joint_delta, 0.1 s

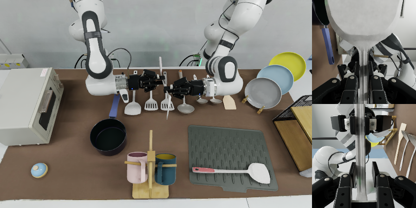R joints 49 11 -33 -127 103 93 -47, 460 12 236, -11 99 0, 0 0 -100, 29. L joints 31 14 -54 -125 -97 113 48, 524 28 241, 6 -100 0, -1 0 100, 14. Camera 1056 -53 883, -58 4 -82, 3 100 2

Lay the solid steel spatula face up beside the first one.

R501495499498498502501471 L499499501499500500499486
